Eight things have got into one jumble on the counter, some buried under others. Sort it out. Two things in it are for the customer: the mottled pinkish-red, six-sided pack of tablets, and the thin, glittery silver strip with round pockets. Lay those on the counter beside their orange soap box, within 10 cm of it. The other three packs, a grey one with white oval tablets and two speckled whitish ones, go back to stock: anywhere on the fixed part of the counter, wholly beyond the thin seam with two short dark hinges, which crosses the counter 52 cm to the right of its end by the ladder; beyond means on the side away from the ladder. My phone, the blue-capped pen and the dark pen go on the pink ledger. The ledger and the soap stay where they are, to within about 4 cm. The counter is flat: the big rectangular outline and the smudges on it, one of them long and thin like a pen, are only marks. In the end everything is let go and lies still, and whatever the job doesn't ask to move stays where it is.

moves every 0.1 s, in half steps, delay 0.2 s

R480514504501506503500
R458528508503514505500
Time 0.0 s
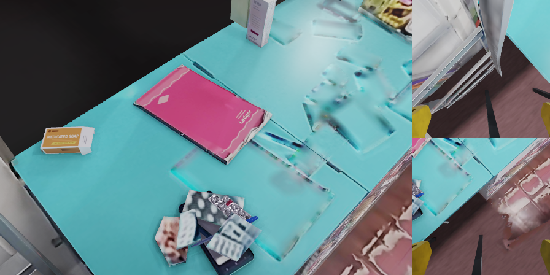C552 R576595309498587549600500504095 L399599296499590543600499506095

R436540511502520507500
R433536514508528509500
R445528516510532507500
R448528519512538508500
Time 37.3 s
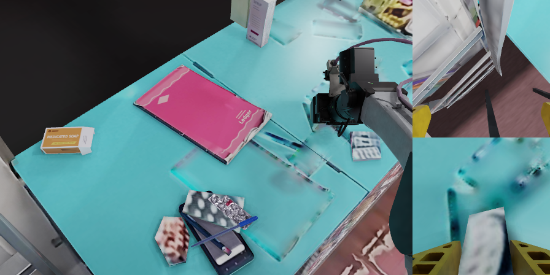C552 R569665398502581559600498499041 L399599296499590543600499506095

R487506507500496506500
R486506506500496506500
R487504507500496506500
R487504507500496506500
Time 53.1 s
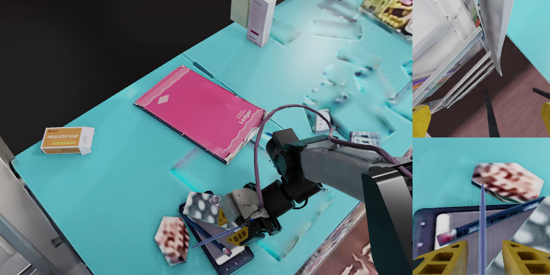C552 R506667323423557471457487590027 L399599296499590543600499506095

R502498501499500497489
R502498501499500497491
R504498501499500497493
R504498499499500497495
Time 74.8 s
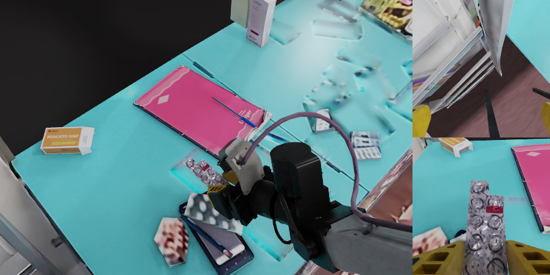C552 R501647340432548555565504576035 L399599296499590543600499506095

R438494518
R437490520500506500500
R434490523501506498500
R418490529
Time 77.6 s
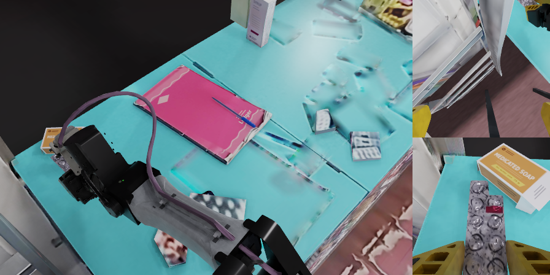C552 R431662354438560551563500577035 L399599296499590543600499506095

R494516500
R493510502499502502500
R493512502
R494518500
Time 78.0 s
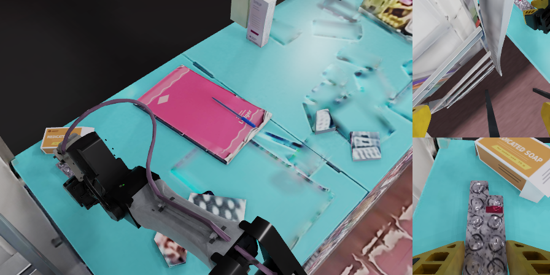C552 R432667354440563550564500577035 L399599296499590543600499506095

R494518500500502500500
R494516500
R494518500
R494510500
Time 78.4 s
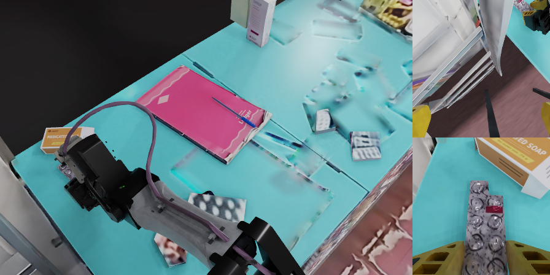C552 R432669354440564549564500577035 L399599296499590543600499506095

R493502502
R491500501
R491500501
R491500501
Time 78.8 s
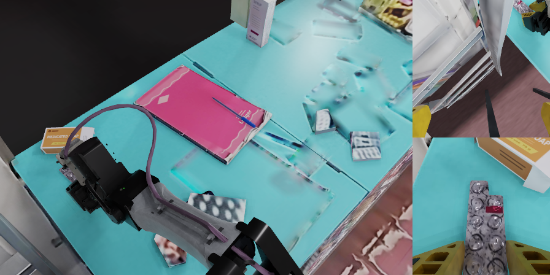C552 R432671354441564549564500577035 L399599296499590543600499506095

R491500501
R491500501
R491500501
R491496501
R491494501
R491496501
R491496501
R491496501
R491494501
R491494501
R494494500
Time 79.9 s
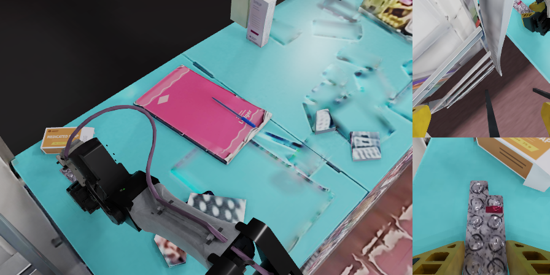C552 R432672354441564549564500577035 L399599296499590543600499506095

R494494500
R494496500
R496496501
R496496501
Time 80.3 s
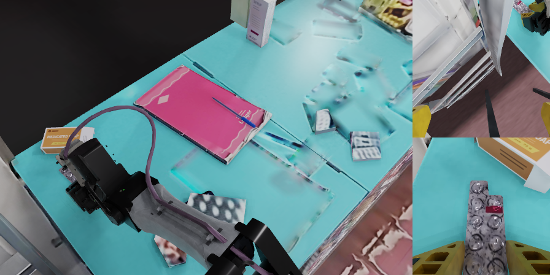C552 R432671354441564549564500577035 L399599296499590543600499506095

R496496501
R496496501
R496496501
R496496501
R496496501
R496496501499500502514
R496496501499500502514
R496496501499500502510
R496496499
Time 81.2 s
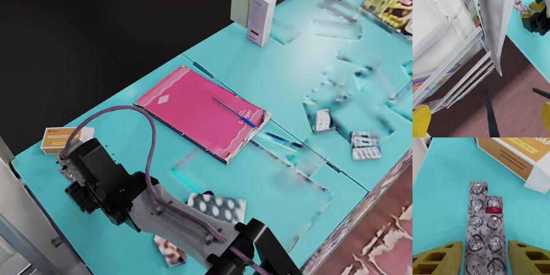C552 R432671354441564550564500577043 L399599296499590543600499506095

R496496499
hold
R496472501503500503500
R496446501505500506500
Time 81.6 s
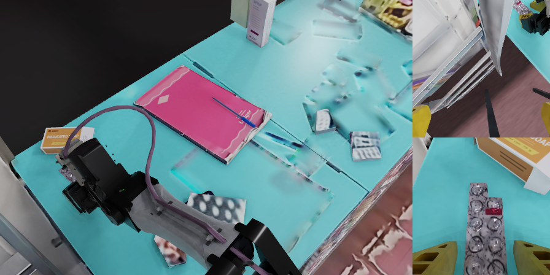C552 R432671354441563550564500576048 L399599296499590543600499506095

R493406502507500511500
R492368504512500514500
R497330503515498517500
R497342503514498517500
R504336501515496517500
R530366493511492512505
R555388484508488507505
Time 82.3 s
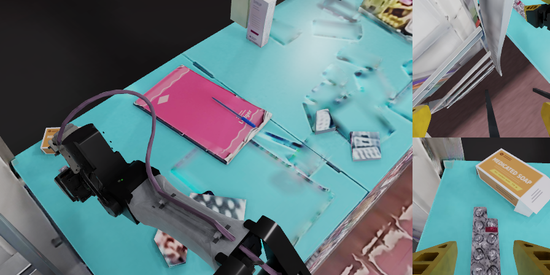C552 R431657355437558553564500576048 L399599296499590543600499506095

R574406479506482506509
R584408487510480507507
R581416490510480509500
R576428484510478507507
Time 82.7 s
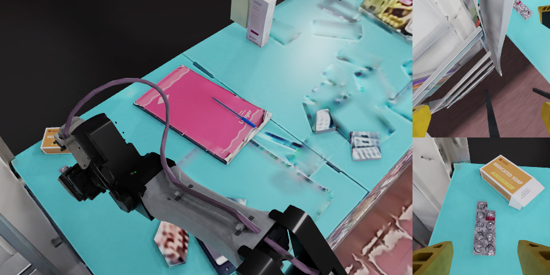C552 R439649350436560548561501579057 L399599296499590543600499506095

R572436477510476507507
R575442469509474505500
R579442470509472505507
R580440473509472505507
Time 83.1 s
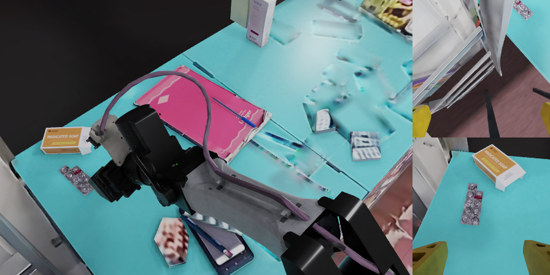C552 R453647348433561543555502583065 L399599296499590543600499506095

R580442471509472505500
R582448467507472504507
R582454461506472502507
R585462457504470499500
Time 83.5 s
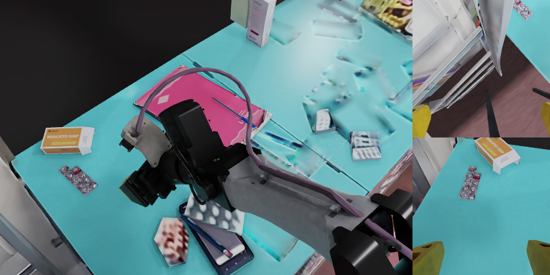C552 R467645345430562536547502588073 L399599296499590543600499506095

R586466454503470499507
R588472452501470498507
R589476450499470497500
R588482446497470497507
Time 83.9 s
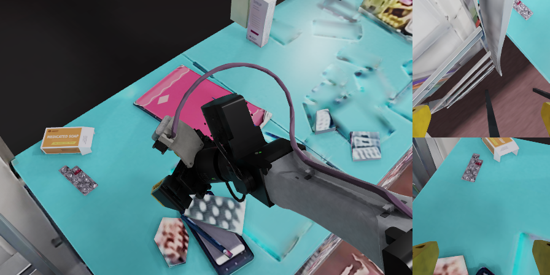C552 R481642342427562529538502592082 L399599296499590543600499506095

R584486445497470497507
R576490444494472498500
R560500448494474498500
R547506450494478500500
